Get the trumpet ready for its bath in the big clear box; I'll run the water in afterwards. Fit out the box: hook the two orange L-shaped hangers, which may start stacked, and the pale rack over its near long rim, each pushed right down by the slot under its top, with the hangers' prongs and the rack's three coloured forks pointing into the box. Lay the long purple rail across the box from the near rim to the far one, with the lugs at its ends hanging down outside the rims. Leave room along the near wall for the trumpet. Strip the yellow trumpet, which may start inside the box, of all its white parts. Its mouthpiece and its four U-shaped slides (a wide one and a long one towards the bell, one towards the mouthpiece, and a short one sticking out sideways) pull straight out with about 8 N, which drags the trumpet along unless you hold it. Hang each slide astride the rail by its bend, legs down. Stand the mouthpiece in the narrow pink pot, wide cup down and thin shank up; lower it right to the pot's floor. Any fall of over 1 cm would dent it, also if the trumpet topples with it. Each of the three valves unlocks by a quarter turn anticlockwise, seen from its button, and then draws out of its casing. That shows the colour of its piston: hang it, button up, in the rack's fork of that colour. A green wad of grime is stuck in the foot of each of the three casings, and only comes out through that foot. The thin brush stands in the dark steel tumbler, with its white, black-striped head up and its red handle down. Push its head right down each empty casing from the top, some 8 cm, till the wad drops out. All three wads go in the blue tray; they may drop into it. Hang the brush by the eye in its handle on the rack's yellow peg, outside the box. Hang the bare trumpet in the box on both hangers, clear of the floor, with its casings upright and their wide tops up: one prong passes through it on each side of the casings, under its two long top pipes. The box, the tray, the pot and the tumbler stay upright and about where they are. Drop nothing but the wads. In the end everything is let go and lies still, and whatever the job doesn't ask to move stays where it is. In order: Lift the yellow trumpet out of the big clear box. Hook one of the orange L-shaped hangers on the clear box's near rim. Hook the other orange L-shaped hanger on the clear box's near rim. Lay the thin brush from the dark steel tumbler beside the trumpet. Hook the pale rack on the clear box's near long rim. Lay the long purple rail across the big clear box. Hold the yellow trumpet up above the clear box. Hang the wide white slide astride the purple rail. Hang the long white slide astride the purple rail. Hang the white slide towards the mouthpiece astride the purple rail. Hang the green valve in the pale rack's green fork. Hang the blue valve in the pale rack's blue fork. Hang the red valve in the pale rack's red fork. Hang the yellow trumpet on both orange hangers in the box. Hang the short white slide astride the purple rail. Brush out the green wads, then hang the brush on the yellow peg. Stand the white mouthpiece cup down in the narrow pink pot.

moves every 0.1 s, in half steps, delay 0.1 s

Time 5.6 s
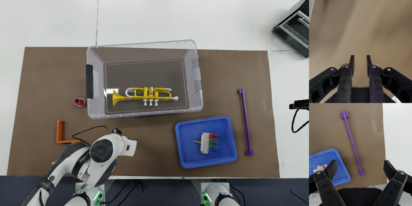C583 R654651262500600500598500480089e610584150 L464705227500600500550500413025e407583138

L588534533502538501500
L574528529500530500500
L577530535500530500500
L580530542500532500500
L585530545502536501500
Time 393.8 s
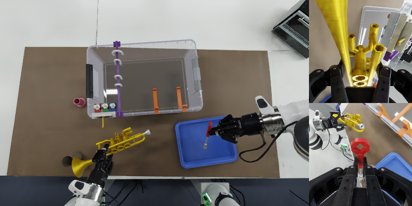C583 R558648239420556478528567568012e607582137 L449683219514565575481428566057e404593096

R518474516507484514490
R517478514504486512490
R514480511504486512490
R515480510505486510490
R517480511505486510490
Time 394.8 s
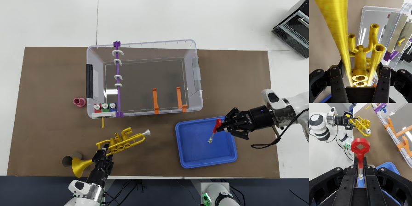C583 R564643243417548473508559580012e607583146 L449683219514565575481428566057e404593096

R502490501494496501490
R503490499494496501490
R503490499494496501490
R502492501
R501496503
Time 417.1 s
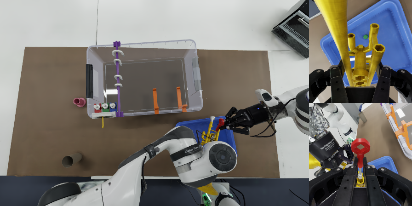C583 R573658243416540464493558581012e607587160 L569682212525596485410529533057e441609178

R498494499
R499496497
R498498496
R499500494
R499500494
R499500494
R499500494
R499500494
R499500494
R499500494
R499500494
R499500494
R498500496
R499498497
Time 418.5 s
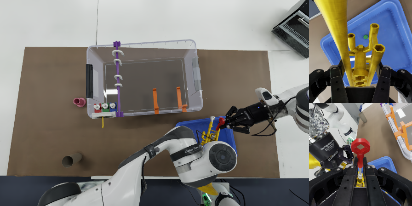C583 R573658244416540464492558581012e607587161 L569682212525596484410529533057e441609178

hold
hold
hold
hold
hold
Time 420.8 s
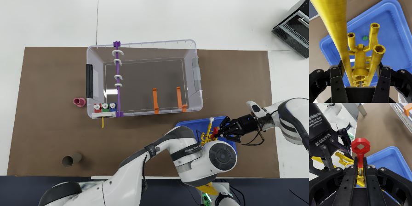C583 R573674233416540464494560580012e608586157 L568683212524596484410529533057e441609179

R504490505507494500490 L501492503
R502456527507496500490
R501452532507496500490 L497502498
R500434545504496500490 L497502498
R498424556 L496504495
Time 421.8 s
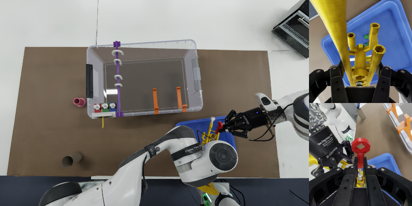C583 R573658241417544466496556582012e607586157 L569682212525595484410529533057e441609179

R510496554496494502490
R512512548495494504490
R514520545494496506490 L496498502
R516520541496496507490 L496496502
R516516539496496507490 L496498502
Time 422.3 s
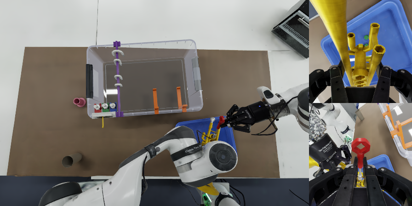C583 R574658246417544465496557582012e607587161 L569683212525595484410529533057e441609179

R515512536498496506490 L496498502
R511506531500494507490
R509508523500494507490
R509512515500494507490
R508516510500494507490
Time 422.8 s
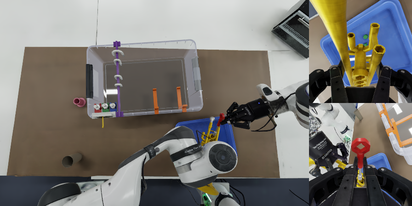C583 R576660249417544465497558581012e607588164 L568682212525596485410529533057e441609178

R508514510502494508490
R508512510502494508490
R506510509503494507490
R506508509503494507490
R506506509503494507490
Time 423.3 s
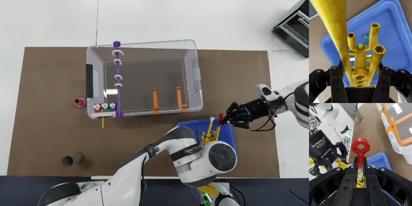C583 R576661249417544465496559581012e607589165 L568682212525596485410529533057e441609178

R506506509503494507490
R505506510501496506490
R504504512
R501500510
R500498507
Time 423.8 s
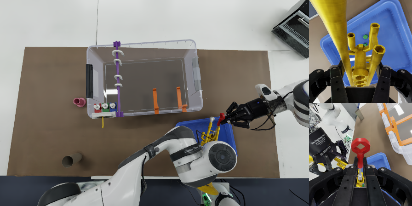C583 R577662249417542463493558581012e608589167 L568682212525596485410529533057e441609178

R498496503
R497496501
R498496499
R498498496
R498498496
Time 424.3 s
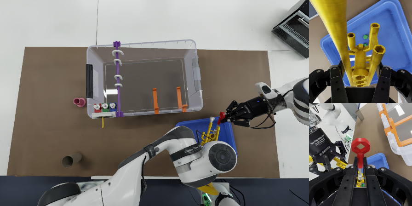C583 R577662250417542463493557582012e608590168 L568682212525596484410529533057e441609178

R498498496
R498498496
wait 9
R502502497495504504490
R504506498492508509490
R506506499492506509490
R504506500493504507490
R502506501
R500504504
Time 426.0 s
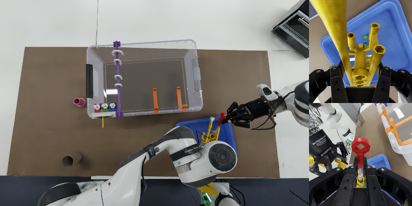C583 R577662249415538465493559580012e608590168 L568682212525596484410529533057e441609178

R498506506
R498504506
R498506506
R501506506
R501508506
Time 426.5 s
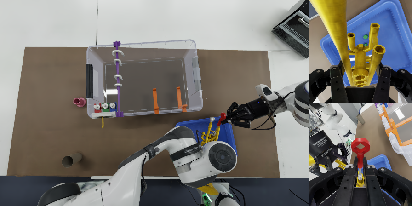C583 R577662249414537465493560580012e608590168 L568682212525596484410529533057e441609178

R501506506
R501502506
R501498506
R502496504
R502496504
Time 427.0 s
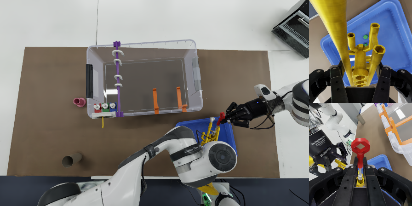C583 R577663249414536464493561579012e608591169 L568682212525596484410529533057e441609178

hold
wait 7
R502508494
R500514488
R501520484
R500526478
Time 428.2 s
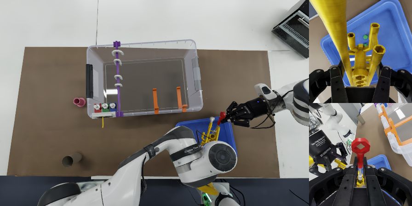C583 R577663250414537464493561579012e608591170 L568682212525596484410529533057e441609178

R501536469
R502546461
R501558453
R503564447506500499490
R503562447507498497490
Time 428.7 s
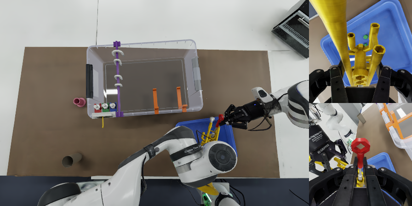C583 R577668247414535463492563577012e608591170 L568682212525596484410529533057e441609178

R503556447507498497490
R501548453509498497490
R500542455509498497490
R502540456510500495490
R502538456510500495490
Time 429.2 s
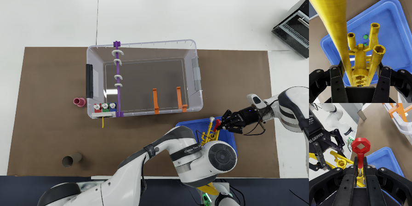C583 R578676241413533463492564577012e608591170 L568682212525596484410529533057e441609178

R501530462510498495490
R501524465510498495490 L502496501
R500494488510498495490 L502494501
R501466510510498495490 L502494501
R500462512510498495490 L502494501
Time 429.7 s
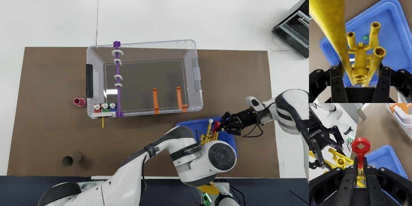C583 R578678240413533463492563577012e608591170 L568683212525596484410529533057e441609179

R499444528509498494490 L501496498
R498432539506498494490
R497442534505500496490 L498502496
R495436542 L497504498
R494432546 L497504501
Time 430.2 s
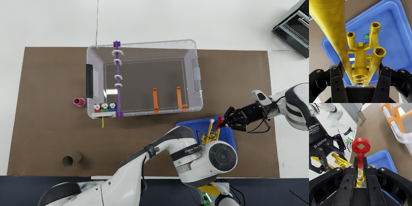C583 R578669246414536463492561579012e608591169 L569682212526595484410530533057e441609179

R494444539 L496504502
R493442543 L496504502
R495446544 L497504501
R496448547 L496504502
R498464537 L496504502
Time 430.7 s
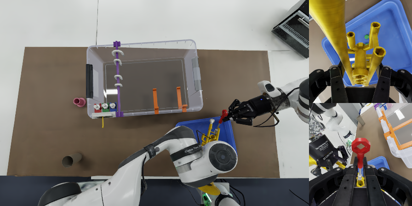C583 R577658253414537464493560580012e608591170 L569682212526595484410530533057e441609179

R498470532 L496504502
R498472529
R499472528
R498474525
R498476522
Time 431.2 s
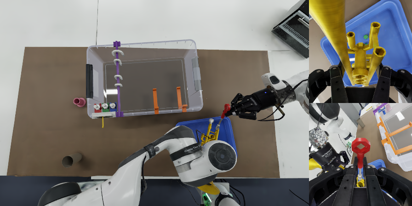C583 R577652258414537464493560580012e609593173 L569683212525595484410529533057e441609179

R497478519
R497480519
R498480518
R498482518
R499486513
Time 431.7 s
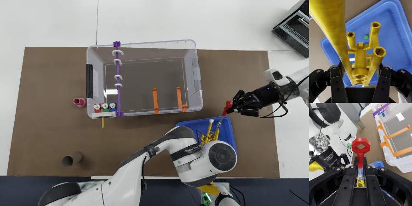C583 R577648260415537464493560580012e609594175 L569683212525595484410529533057e441609178

R498490511
R497494508
R496494507
R497494505
R497494505
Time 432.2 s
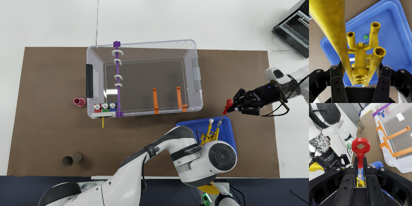C583 R577648261415537464493560580012e609594175 L569683212525595484410529533057e441609178

R498496503
R500498504
hold
hold
hold
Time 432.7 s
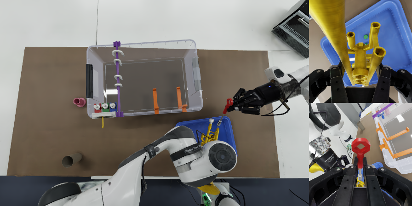C583 R577647262414536464493560579012e609594175 L569682212525595484410529533057e441609178

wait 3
R501500498498508484490 L488476504491486503490
R503500499496516469490 L477452509481472504490
R504502498496524455490 L470432514471458505490
R502500489497526446490 L468420517465452503490
R501496479496526443490 L466422519462450504490
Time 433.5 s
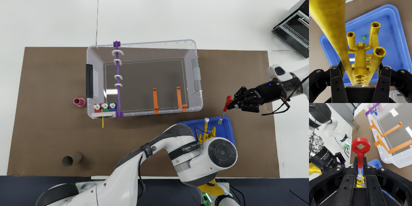C583 R578648265417548470509564576012e608592172 L565675214525595480405528515057e439607178

R501498472496526443490 L468428517462450504490
R505504470498528444490 L471434515461450506490
R507508471497528446490 L472440513459450505490
R508510472497528446490 L475442513459450505490
R508510472497528446490 L475444513457450503490
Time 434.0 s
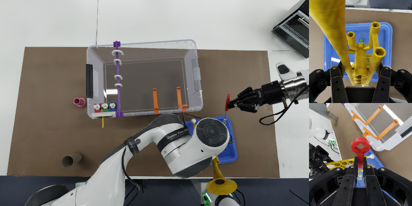C583 R578646265432570479540560569012e606587162 L559664217528591470404523482057e435605179

R510510473498526444490 L474446514456450505490
R512508474498526444490 L474448514456450505490
R512508477500526445490 L475452517456450505490
R514506478500526445490 L475454517456450505490
R516506479500526445490 L475456517455450507490
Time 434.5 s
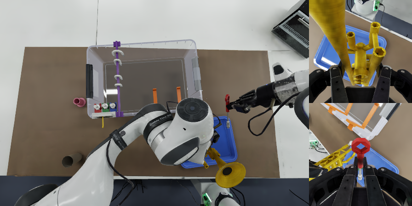C583 R579647264456588484570545556012e603585155 L553656220535584459415510449057e431604180

R517504480499526442490 L475458517453450506490
R518502483499526442490 L474462519452450507490
R518498488499524442490 L472466518452452507490
R518494490500522445490 L471470519450452508490
R520492491500522445490 L471472519450452508490
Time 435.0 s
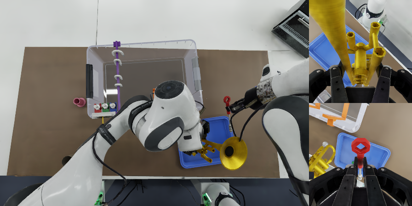C583 R580648262486598485590519539012e601584153 L549649225544575451435489425057e427603181

R519492496499514461490 L470474521448450507490
R516494501500506474490 L470476521448450507490
R517498506501500487490 L469478525445452508490
R519498507502496489490 L470480528445452508490
R518498505501496491490 L471480531444452506490
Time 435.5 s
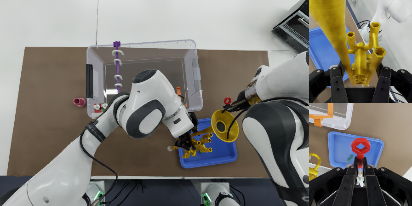C583 R580648261501599484595504530012e599584154 L544645230555563445460462417057e422601182

R517496504503496492490 L469480533444452506490
R512496503502496494490 L468482534442452505490
R506498502 L469482537442452505490
L468482542440452504490
L468484546438452503490
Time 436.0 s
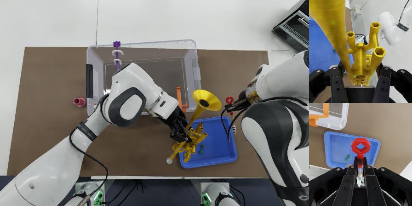C583 R582647262505599485595500530012e599585154 L537642237568546443488431429057e416599182

L467484550437454502490
L467486555437454502490
L465486558437456502490
L464486560435456501490
L461484561436458499490
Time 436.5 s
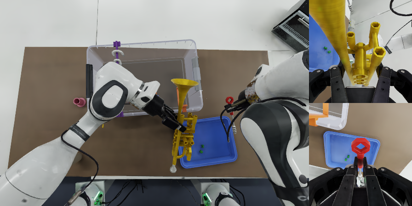C583 R582647262505599485595500531012e599585154 L531640245579531447504411454057e412599182

L457484563436458497490
L456482564437460495490
L453482565437462495490
L452482564438464493490
L451480566439466492490
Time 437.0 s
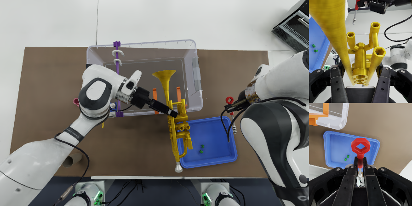C583 R582647262505599485595500531012e599585154 L523639257590513458510401491057e407598183

L449478565440470490490
L448478562443472489490
L446476558444474488490
L445476555447476487490
L447474549452480486490
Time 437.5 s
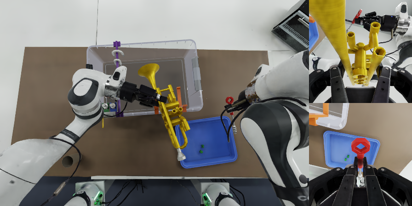C583 R582647262505599485595500532012e599585154 L514636268596498472506403525057e403598183

L449474546455482485490
L453474539459484486490
L458476535464486486490
L469480523474490488490
L480482513482494491490
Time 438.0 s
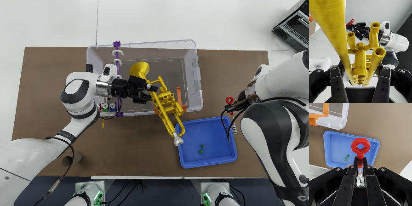C583 R582647262505599485595500531012e599585154 L507634275598489482499411545057e401598183

L487484506487496491490
L490484505489496491490
L490484505489496491490
L490484505491496492490
L491488503492496495490
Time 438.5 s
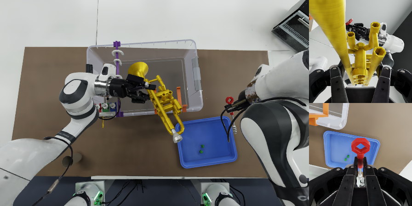C583 R582647262505599485595500532012e599585154 L506634276598487483496413549057e400598183

L492492502495498497490
L497496501
L501498498
hold
hold
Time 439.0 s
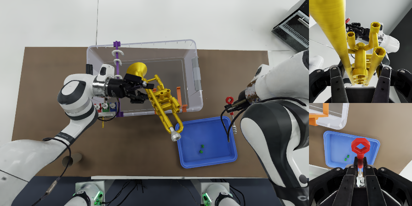C583 R582647262505599485595500532012e599585154 L504632276598484485494414551057e400597182

hold
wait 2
R499504490506492516490 L525514473517508506490
R499508483513486532490 L548528443533516512490
R497508475520480546490 L566538416549524517490
R501504465525480554490 L573544405558530521490
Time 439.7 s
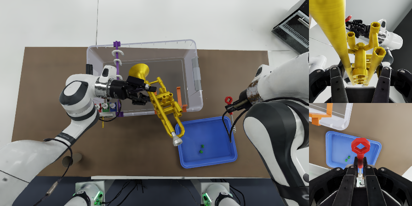C583 R582649262498599487593506536012e600584152 L507633272597487480497411546057e400597182

R500498455528480556490 L571542405564532520490
R495496452528480556490 L565538411565532518490
R493496452528480556490 L556534420565532513490
R490498456528480556490 L552532424565534513490
R493500460528480556490 L546530429565534511490
